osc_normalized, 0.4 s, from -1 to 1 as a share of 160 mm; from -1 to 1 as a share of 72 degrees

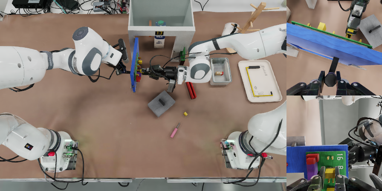R 362 26 223, 8 100 -1, -1 1 100, 21. L 380 139 211, 9 -36 -93, -97 -24 0, 23. Camera -89 21 1043, 35 1 -94, 0 -100 -1

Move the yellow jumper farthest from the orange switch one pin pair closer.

[0.002, -0.002, -0.001, 0.000, 0.000, 0.000, 1.00, 0.000, 0.000, 0.000, 0.000, 0.000, 0.000, 1.00]
